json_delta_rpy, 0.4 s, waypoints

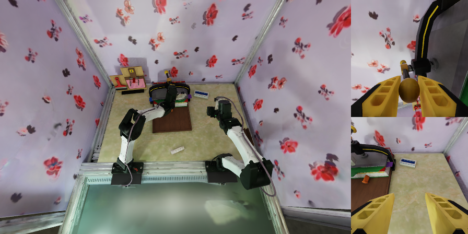R 330 -267 217, 81 2 -58, 2 -100 0, 57. L 512 8 210, 98 -6 -21, -21 8 -97, 30. Camera -167 -2 963, 50 -1 -86, -2 -100 0

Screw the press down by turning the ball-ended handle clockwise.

{"right": {"position": {"x": 0.0, "y": 0.3, "z": 0.3}, "rotation": {"roll": -0.1, "pitch": 0.1, "yaw": -0.2}, "grip": 0.62}, "left": {"position": {"x": 1.0, "y": 61.7, "z": 5.9}, "rotation": {"roll": -1.0, "pitch": -0.9, "yaw": 3.6}, "grip": 0.26}}
